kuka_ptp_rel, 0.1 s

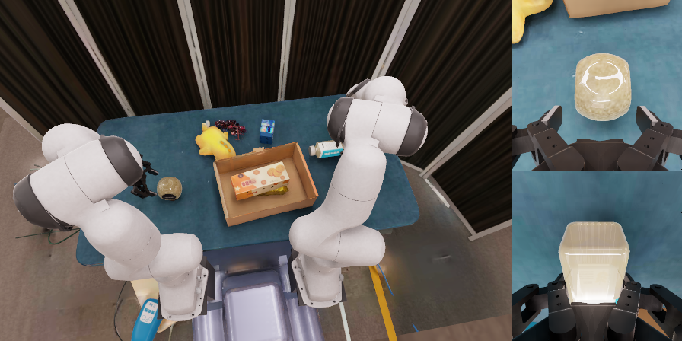R joints -16 27 -14 -120 34 124 -14, 475 -442 64, -4 44 -90, -100 -8 1, 50. L joints 2 2 27 -151 -37 130 104, 344 353 102, 1 -51 -86, -100 0 -1, 85. Camera -185 -22 1155, 46 -3 -88, -8 -100 -1

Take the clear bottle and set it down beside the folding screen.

R: PTP_REL {A1 -0.12, A2 0.46, A3 0.15, A4 0.11, A5 0.21, A6 0.31, A7 -0.25}
R: GRIP(9.4)
L: PTP_REL {A1 -0.22, A2 1.08, A3 -0.59, A4 -0.04, A5 -1.56, A6 0.71, A7 0.94}
